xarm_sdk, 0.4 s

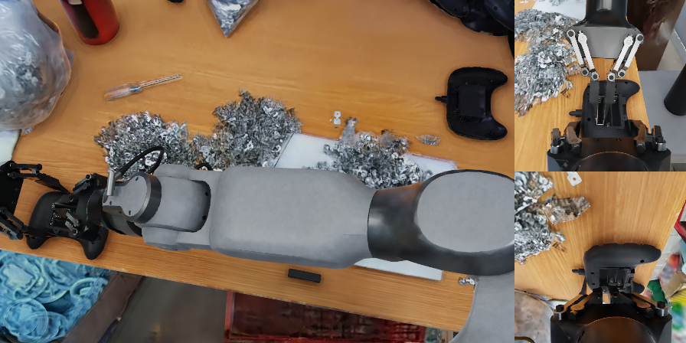R 374 295 27, 7 70 -71, -100 1 -9, 7. L 368 295 10, 1 -65 -76, -100 -1 0, 67. Camera 164 -43 1038, 30 5 -95, 18 -98 0
right.set_servo_cartesian([374.1, 295.0, 27.3, -172.9, 44.7, -85.7])
right.set_gripper_position(69)
left.set_servo_cartesian([368.3, 295.0, 9.7, -179.8, -40.3, -89.4])
left.set_gripper_position(647)

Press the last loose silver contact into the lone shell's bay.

right.set_servo_cartesian([374.4, 294.7, 24.6, -173.0, 44.6, -85.6])
right.set_gripper_position(41)
left.set_servo_cartesian([368.3, 295.0, 9.9, -179.7, -40.3, -89.5])
left.set_gripper_position(579)
